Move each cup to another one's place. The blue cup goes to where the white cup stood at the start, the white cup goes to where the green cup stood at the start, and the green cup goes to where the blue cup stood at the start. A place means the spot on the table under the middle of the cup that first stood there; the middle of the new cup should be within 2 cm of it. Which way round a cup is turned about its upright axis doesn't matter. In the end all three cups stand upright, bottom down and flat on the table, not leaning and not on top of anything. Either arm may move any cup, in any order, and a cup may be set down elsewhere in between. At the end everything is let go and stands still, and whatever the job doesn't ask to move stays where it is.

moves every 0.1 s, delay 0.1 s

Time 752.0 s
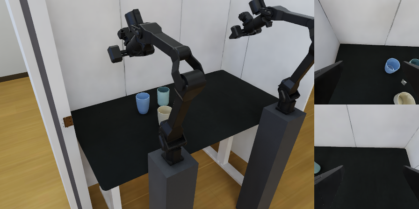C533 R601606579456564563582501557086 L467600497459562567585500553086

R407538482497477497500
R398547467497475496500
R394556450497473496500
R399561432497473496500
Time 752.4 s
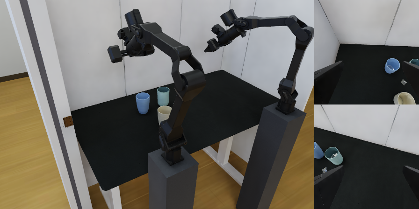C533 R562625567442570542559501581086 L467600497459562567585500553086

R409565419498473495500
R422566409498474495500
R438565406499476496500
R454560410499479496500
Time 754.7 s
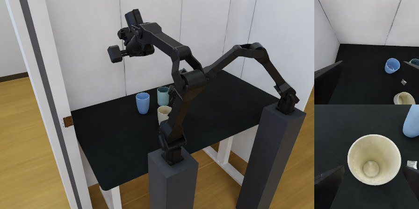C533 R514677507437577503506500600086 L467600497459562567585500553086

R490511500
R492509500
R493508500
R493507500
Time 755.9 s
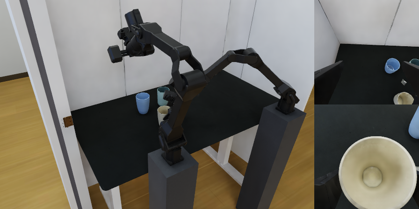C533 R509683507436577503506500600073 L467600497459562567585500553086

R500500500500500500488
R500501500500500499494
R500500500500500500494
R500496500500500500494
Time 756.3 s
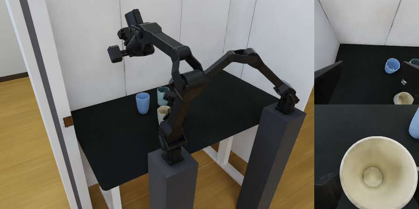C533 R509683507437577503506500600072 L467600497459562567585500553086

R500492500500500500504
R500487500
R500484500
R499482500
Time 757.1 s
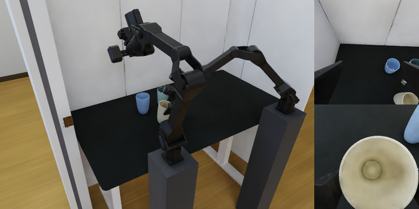C533 R509674507437578503506500600072 L467600497459562567585500553086

R499497500
R499498500
hold
R499499500500500500504
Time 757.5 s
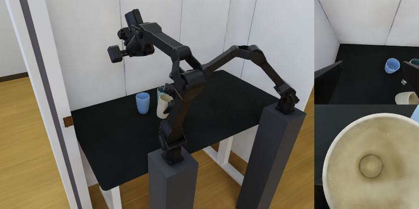C533 R509674507437578503506500600070 L467600497459562567585500553086

hold
R504500512500502499500
R520506542499508496500
R543512579499516491500
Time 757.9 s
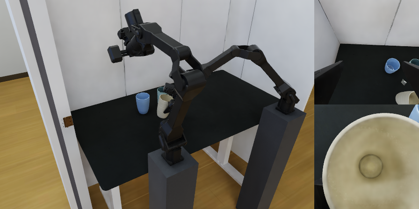C533 R511674510438578505508500600069 L467600497459562567585500553086

R566516603498523488500
R585517607497526486500
R596516596495527487500
R596514576494525488500
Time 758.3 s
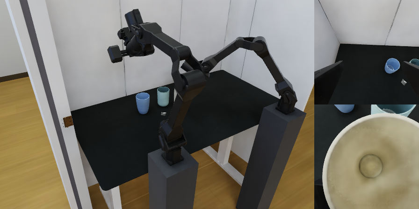C533 R538679548455587518538500592069 L467600497459562567585500553086

R582511552495520491500
R552507527496512494500
R521503509498505497500
R504500501
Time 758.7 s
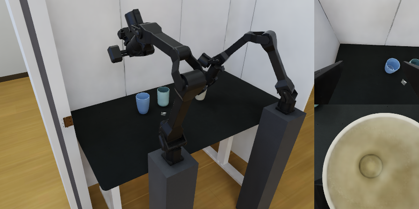C533 R566683566470593522559500580069 L467600497459562567585500553086

hold
hold
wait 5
L499504505
L498516518498502499500
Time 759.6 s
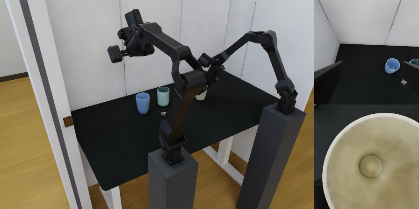C533 R566683566471593522559500580069 L467600497459562567585500553086

L498533534497505498500
L501550547496507498500
L506565554495509498500
L512577554494510497500
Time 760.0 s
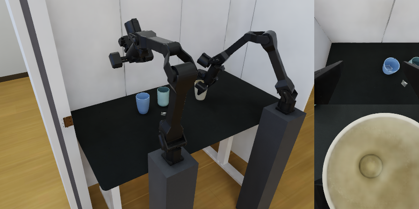C533 R566683566471593522559500580069 L468619514466567566589500545086

L518584549494510497500
L524586540494510498500
L528582529494509498500
L527571519494508498500
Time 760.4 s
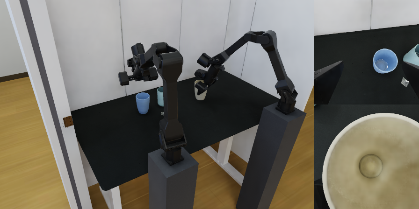C533 R566683566471593522559500580069 L477653530478574563594500533086

L522554511496506499500
L513533505498504500500
L506513501
L501502501
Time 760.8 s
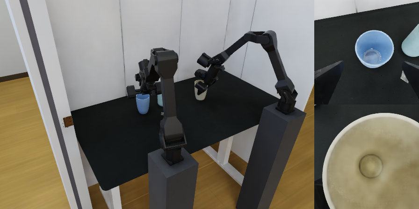C533 R566683566471593522559500580069 L483668532482577561596500527086

hold
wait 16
L501504504
L500508508
L500510511
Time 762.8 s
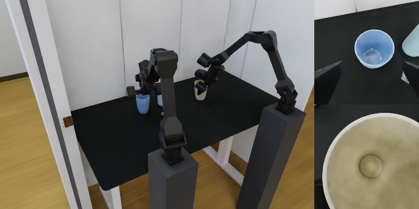C533 R566683566471593522559500580069 L483670534482577562596501527086

L501509512500501500500
L501508509
L499508509
L497509510
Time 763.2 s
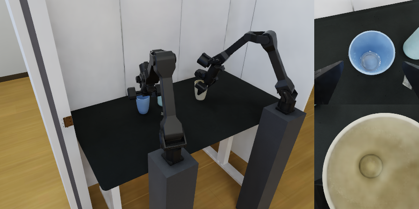C533 R566683566471593522559500580069 L483674537483577561597501526086

L498511510
L498511510
L498511510
L498509508
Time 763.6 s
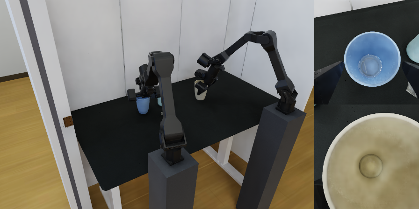C533 R566683566471593522559500580069 L482678541483577561597501526086

L498507507
L498507507
L499505506
L500503504
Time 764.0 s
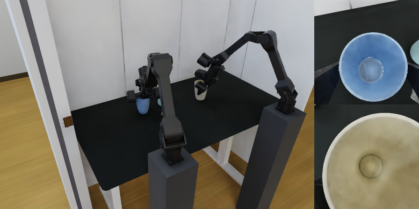C533 R566683566471593522559500580069 L481681543483577561597501526086

L500501502500500500494
L500500501500500500494
L500500500500500500488
L500500500500500500488
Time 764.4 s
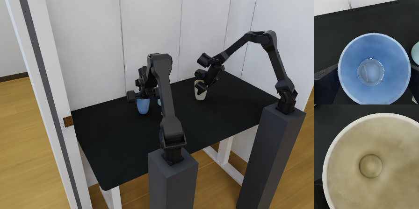C533 R566683566471593522559500580069 L481682544483577561597501526076

L500500500500500500488
L500500500500500500488
L500500500500500499488
L500500500500500500494
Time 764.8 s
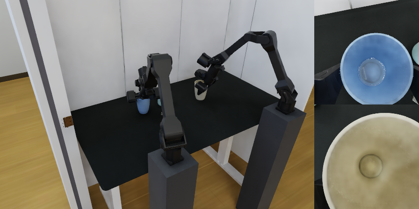C533 R566683566471593522559500580069 L481682544482577561596501526071

L500500500500500500494
L500496500500500500494
L500492500501500500504
L500487500
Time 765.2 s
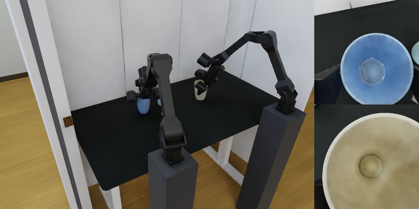C533 R566683566471593522559500580069 L481681543483577561597501526072

L500484500
L500483500
L500484501
L500484501
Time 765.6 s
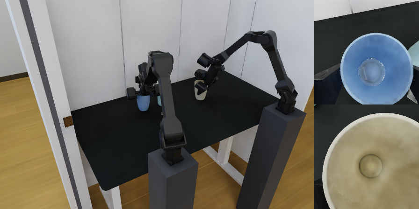C533 R566683566471593522559500580069 L481675543483577561597501526072

L500487501
L500493501
L500497501
L499498500
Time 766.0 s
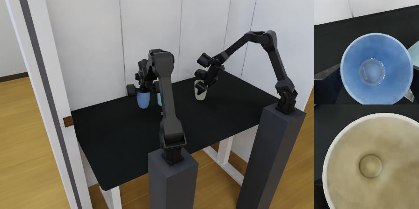C533 R566683566471593522559500580069 L481672544483577561597501526072

L499498500
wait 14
L503500498499501500500
L511500492500502500500
L521500483500504500500
L530501474500506500500
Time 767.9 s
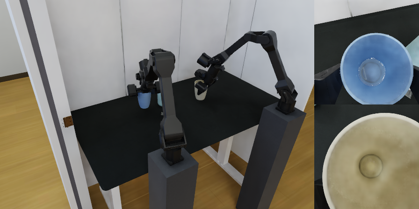C533 R566683566471593522559500580069 L485672540484577562597501524072

L536501468500507500500
L539503462500507500500
L539504457500508500500
L535505455500508500500
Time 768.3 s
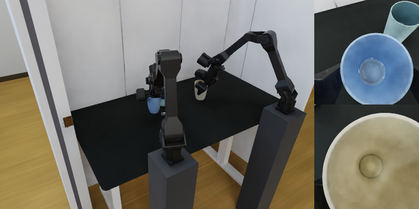C533 R566683566471593522559500580069 L498672528490577563599501515072

L530507456499507500500
L524506462500506500500
L517505470500505500500
L511504481
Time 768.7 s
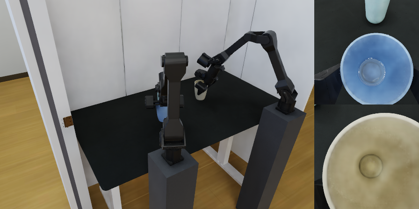C533 R566683566471593522559500580069 L509674512496577563600500506072

L504502492
hold
hold
hold
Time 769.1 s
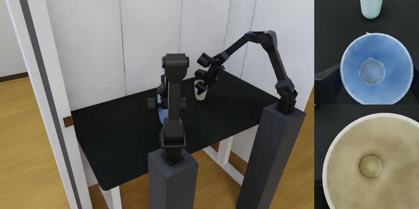C533 R566683566471593522559500580069 L511674509497577564600500504072

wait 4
R500506500 L500505500
R500512501 L500511501
R499515500 L500515500
R499511500 L500511500
R499509500 L500510499
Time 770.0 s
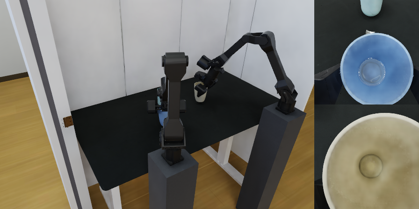C533 R566687566471593522559500580069 L511678509497577564600500504072

R500509501 L500510500
R500508501 L500509500
R500506500 L500507499
R499503500500500501518 L500504499500500500514
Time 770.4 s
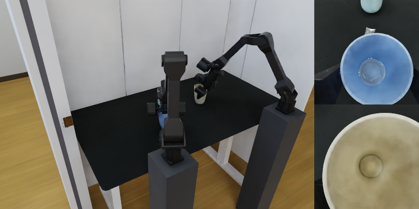C533 R566690566471593522559500580069 L511681509497577564600500504072

R500502500500500500518 L500502499500500500514
R500501500500500500512 L500501500500500500510
hold
hold
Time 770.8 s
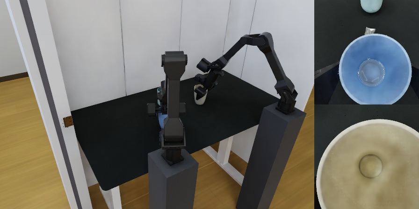C533 R566690566470593522559500580086 L511682509497577564600500504085

hold
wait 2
R502495499 L500496497
R505489497 L500493493
R505485496 L500491492
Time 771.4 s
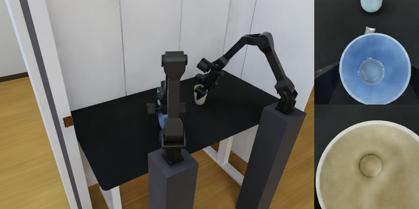C533 R567689566470593522560500580085 L511681508497577564600500504085

R505486496 L500491492
R505486496 L500491492
R505486496 L500491492
R505487496 L501492492
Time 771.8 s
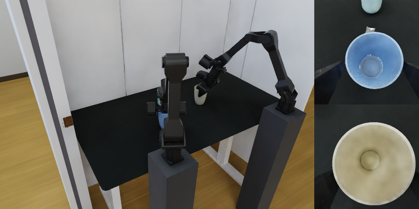C533 R569683564470593522560500580085 L511677505497577564600500504085

R505488496 L501492492
R505487496 L501491492
R505486496 L500491492
R505486496 L500491492
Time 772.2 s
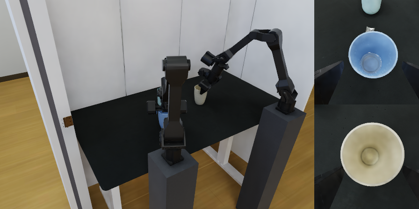C533 R571678563470593522560500580085 L512673502497577564600500504085

R503490497 L500494494
R503490497 L501494494
R504488497 L501492493
R506487496 L500490493
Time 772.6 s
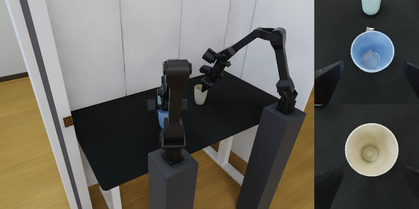C533 R572673562470593522559500580085 L512670499497577564600501504085

R505487495 L500491492
R503490497 L500494495
R501495499 L500498498
hold
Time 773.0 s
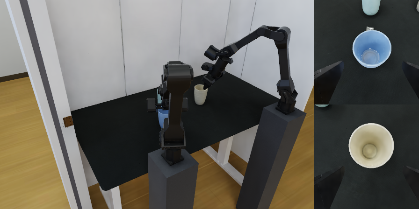C533 R574670560470593522559500580085 L512668497497577564600501504085

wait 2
L501499502
L500496510
L499493522
L499490533
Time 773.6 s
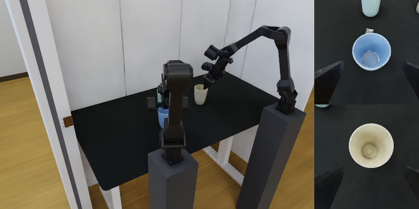C533 R574670560470593522559500580085 L512667500497577564600501504085

L499490541
L499491547
L499492552
L499495554
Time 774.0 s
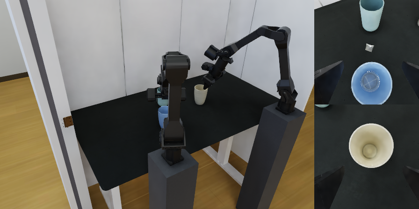C533 R574670560470593522559500580085 L511664517497577564600501504085

L500499554
L500502551
L499505547
L499507542
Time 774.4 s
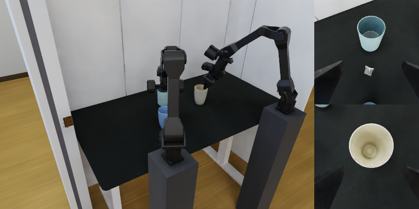C533 R574670560470593522559500580085 L511664540497577564600501504085

L499507535
L500506525501501500500
L500504515
L500502506
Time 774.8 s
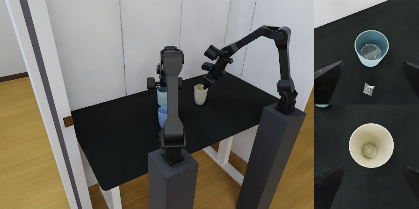C533 R574670560470593522559500580085 L511667550497577564600500503085

hold
hold
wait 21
R500500500501500501500
R499501501503500503500
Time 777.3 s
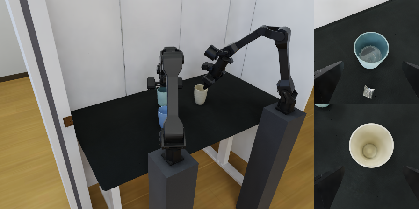C533 R574670560470593522559500580085 L511668551498577564600500503085

R498502503505500507500
R497501502507500510500
R498499501508500511500
R500498500508500511500
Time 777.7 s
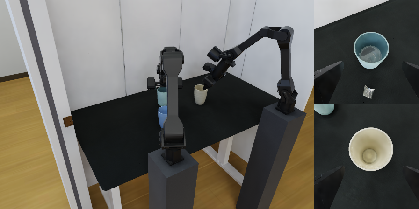C533 R573670561459586530559500580085 L511668551498577564600500503085

R501498500508500511500
R501497500507500509500
R501497499504500506500
hold
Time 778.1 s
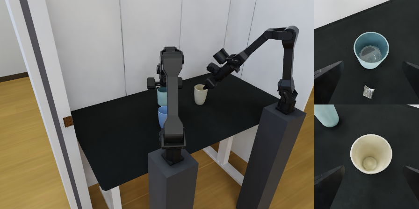C533 R573669561450578537559500580085 L511668551498577564600500503085

hold
hold
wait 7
R497505501 L500504504
R494508503 L500509508
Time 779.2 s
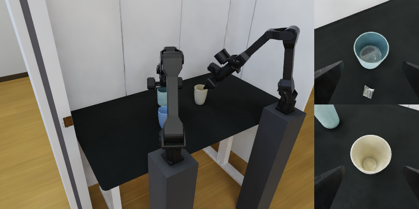C533 R573669561449577537559500580085 L511668551498577564600500503085

R493510503 L500510510
R492510503500499500500 L500511510
R493510503 L500510510
R492510504 L500510510
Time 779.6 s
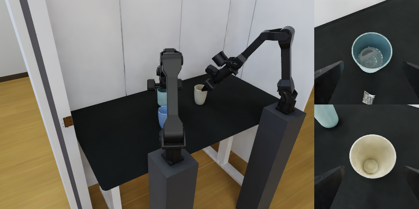C533 R570674562449577537559501581085 L511673555498577564600500503085

R492511505 L500511510
R491511506 L500511510
R492512505 L500511510
R491511505 L500510510
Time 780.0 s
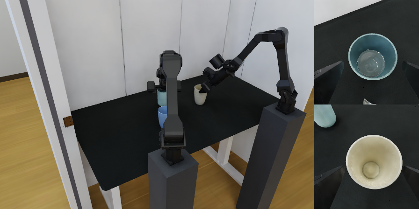C533 R568678564449578537559501581085 L511677558498577564600500503085

R493509504 L500509508
R494507504 L500508507
R495508504 L500507507
R495506504 L500504506
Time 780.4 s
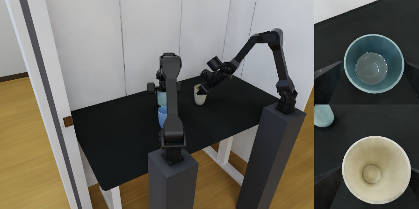C533 R565681566449578537559501581085 L511681561498577564600500503085

R496504502 L500503504
R498502501500500500494 L501501502500500500494
R499500500501499500494 L501501501500500500494
R500500500501500500488 L500500500500500500488
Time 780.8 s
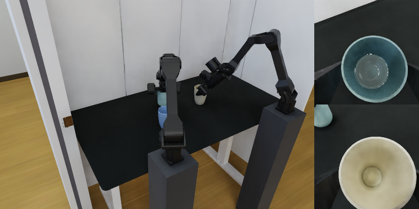C533 R564683566449577537559500581077 L511682562498577564600500503076

R500500499500500500488 L500500500500500500488
R499500500500500500494 L500500500500500500488
R499499501500500500488 L500500500500500500488
R500500501500500500494 L500500500500500500494
